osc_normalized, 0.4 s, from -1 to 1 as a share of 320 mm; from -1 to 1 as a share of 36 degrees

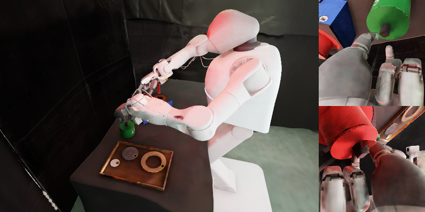R 546 45 161, -3 50 -86, -100 -4 1, 14, tips -41 -83 195, -40 -105 195, -24 -78 95, -3 -79 90, 15 -86 80. L 589 251 113, 11 -23 -97, 95 30 4, 27, tips -47 77 195, -46 112 195, -26 77 97, -6 78 92, 12 85 81. Camera 159 968 784, 24 -78 -58, -95 -30 0

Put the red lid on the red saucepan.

[0.002, 0.001, -0.007, 0.000, 0.000, 0.000, 0.99, 0.000, 0.000, 0.000, 0.000, 0.000, 0.000, 0.000, 0.000, 0.000, 0.000, 0.000, 0.000, 0.000, 0.000, 0.000, 0.000, 0.000, 0.000, 0.000, 0.000, 0.000, 0.39, 0.000, 0.000, 0.000, 0.000, 0.000, 0.000, 0.000, 0.000, 0.000, 0.000, 0.000, 0.000, 0.000, 0.000, 0.000]
